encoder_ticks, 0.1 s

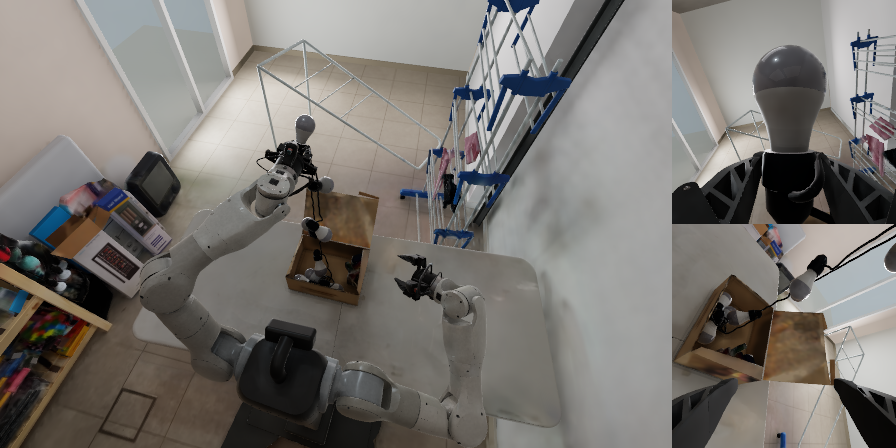R joints -94 -16 122 -111 27 -10 70, 405 -260 427, 50 71 -49, 64 9 77, 82. L joints -78 -70 43 -82 -152 30 39, 552 113 763, 98 2 -20, -3 -97 -22, 40. Camera -139 -166 1412, 56 14 -82, 24 -97 0
973,1862,3437,789,2354,1934,2847,82,1164,1255,2538,1115,316,2390,2492,40

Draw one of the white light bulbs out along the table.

973,1862,3437,789,2354,1934,2847,82,1162,1266,2521,1155,343,2335,2462,0
